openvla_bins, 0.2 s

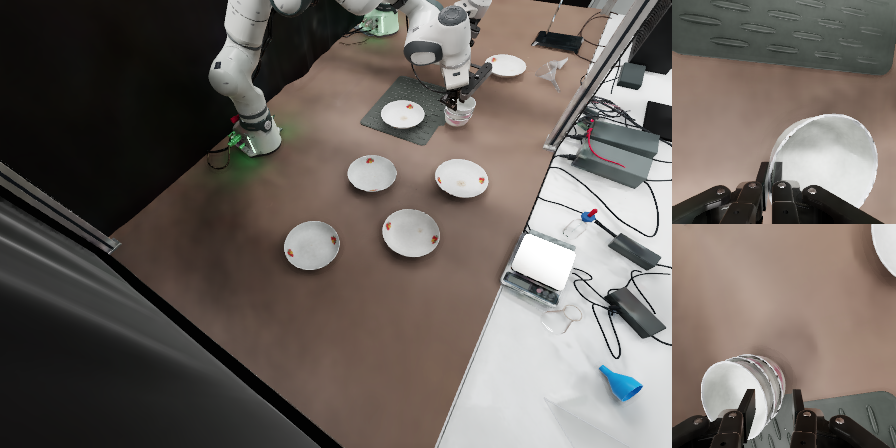R 437 -433 1086, 39 30 87, -69 72 6, 33. L 523 -768 1367, -15 43 89, -87 -49 9, 7. Camera 860, -8 -55 -83

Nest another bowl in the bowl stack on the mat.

124 141 117 129 129 125 97 127 126 115 127 121 117 0
